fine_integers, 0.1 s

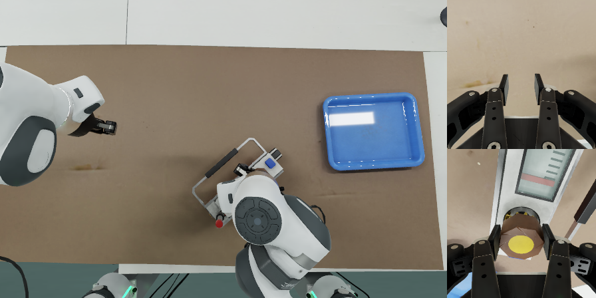R 438 -109 173, 17 -15 -97, 57 82 -3, 49. L 561 318 224, 0 0 -100, -15 -99 0, 36. Camera 440 -9 867, 11 1 -99, 1 -100 0
43801,-10868,17293,8679,27966,-1379,4925,56099,31848,22371,-31313,2382,-73,3650

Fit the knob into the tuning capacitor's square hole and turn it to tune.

43909,-10785,16198,8736,27969,-1385,948,56106,31842,22384,-31316,2387,-77,3649
